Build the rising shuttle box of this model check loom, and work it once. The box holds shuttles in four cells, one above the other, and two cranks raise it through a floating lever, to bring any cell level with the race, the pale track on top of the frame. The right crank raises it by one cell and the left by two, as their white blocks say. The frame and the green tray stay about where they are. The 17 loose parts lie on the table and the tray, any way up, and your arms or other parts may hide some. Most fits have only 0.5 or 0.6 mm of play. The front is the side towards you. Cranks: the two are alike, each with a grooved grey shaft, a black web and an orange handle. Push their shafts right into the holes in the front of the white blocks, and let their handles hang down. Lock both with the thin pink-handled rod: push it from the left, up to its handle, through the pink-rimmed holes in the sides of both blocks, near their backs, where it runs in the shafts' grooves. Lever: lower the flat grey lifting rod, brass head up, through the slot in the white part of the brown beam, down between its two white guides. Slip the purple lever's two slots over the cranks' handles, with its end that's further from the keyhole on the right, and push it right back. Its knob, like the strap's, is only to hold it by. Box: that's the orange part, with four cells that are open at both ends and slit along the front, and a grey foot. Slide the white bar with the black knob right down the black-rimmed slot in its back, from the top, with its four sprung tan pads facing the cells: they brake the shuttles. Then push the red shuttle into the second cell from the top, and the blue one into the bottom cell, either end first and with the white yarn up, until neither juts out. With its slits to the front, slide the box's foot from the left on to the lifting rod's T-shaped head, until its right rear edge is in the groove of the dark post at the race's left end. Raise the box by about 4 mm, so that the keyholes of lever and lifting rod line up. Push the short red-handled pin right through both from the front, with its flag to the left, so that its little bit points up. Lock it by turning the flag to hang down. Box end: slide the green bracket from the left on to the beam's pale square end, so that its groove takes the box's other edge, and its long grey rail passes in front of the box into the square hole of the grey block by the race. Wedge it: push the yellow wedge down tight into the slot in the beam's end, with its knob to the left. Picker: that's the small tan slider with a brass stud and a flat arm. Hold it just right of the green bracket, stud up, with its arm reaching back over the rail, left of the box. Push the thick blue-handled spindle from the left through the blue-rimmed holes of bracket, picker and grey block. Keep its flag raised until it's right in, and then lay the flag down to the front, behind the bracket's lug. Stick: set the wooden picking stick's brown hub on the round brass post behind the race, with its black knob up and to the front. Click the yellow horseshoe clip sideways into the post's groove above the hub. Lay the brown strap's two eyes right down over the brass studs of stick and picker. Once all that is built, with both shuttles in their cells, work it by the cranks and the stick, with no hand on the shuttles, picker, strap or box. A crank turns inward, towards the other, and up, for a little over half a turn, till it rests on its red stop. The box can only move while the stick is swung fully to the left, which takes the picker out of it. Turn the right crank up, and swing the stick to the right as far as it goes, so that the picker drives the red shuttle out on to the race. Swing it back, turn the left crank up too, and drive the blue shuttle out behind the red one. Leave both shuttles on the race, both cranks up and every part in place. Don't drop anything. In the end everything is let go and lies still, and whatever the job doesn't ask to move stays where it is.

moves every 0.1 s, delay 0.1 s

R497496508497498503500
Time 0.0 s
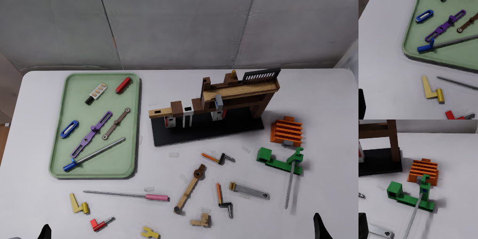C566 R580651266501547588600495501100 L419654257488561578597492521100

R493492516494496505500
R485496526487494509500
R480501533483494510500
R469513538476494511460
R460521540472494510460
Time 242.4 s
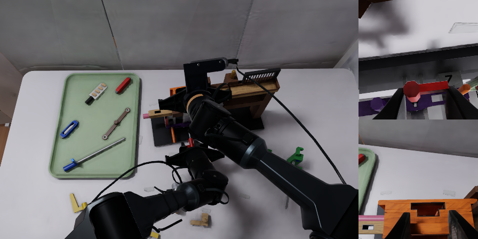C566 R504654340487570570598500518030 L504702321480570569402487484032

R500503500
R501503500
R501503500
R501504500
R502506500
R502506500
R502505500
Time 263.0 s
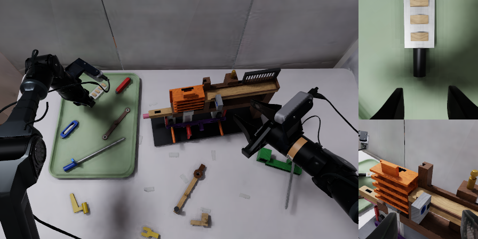C566 R535648324436525573574494567051 L421703359510599514582500443035

R493496497
R493496497
R493496498
R493496498 L499510503
R493496497 L499521505501500500500
R493496497 L499527504
R493496497 L500527502500502500500
R493496498 L500521500
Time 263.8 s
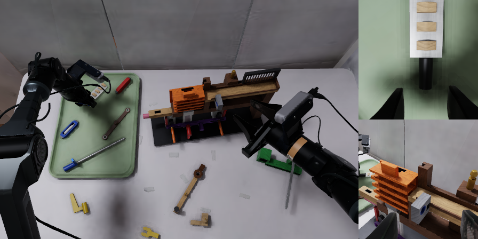C566 R535648324436525573574494567051 L420708361510598516583501444035

R493496498 L500516499
R494496498 L500510498
R495496498 L500506498
R495496498 L500505497
R495496498 L500505497
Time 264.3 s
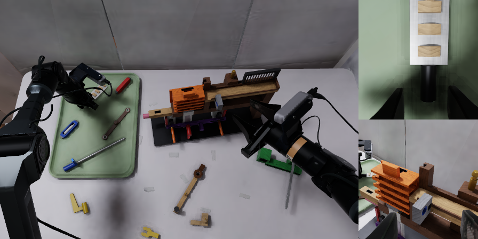C566 R534648324436525572574495567051 L420712362510598516583501444035

R495496498 L500504497
R495496498 L500505497
R495496498 L500505497
R496497499 L500505497
R497498499 L500504497
R498499500 L500504497
L500504497
L500504497
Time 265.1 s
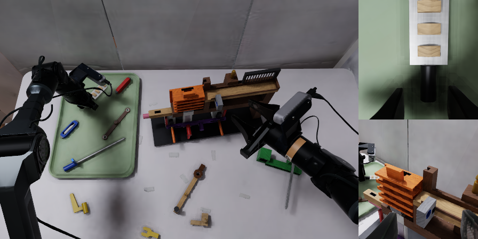C566 R533647323435524572573495568051 L420712362510598516583501444035

L500503498
L500503498
L500503498
L500502498
L500502498
L500503498
L500503498
L500502498
L500502498
L500502498
L500503498
L500503498
L500503498
L501502498
L501502498
L500502499
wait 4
L500500500500500500465
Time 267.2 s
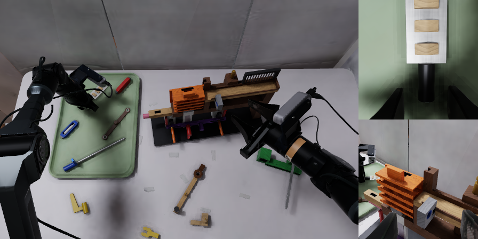C566 R533647323434523572573495568051 L420713361510598515582500443035

L500500500500500500465
L500500500500500500481
L500500500500500500489
L500500500500500500489
L500500500500500500489
L504480501501503502490
L508460502503506504490
L517451501504515510490
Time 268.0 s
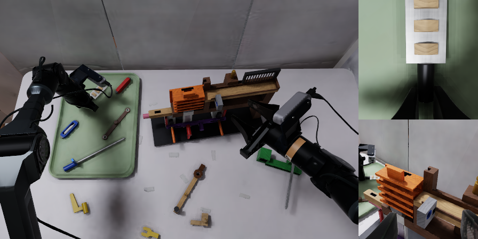C566 R533647323434523572573495568051 L420712361510598516582501443012

L528448501505523516490
L535455499505527520490
L536461497505528521490
L535460497507528522490
L533456498508528523490
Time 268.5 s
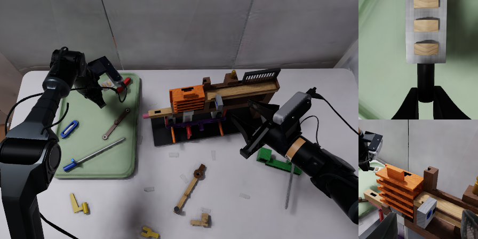C566 R533647323434523572573495568051 L432695362495598521557520421012

L534453497509528524490
L535451496509527524490
L536447494510526524490
L536445493511526524490
L537442492512525524490
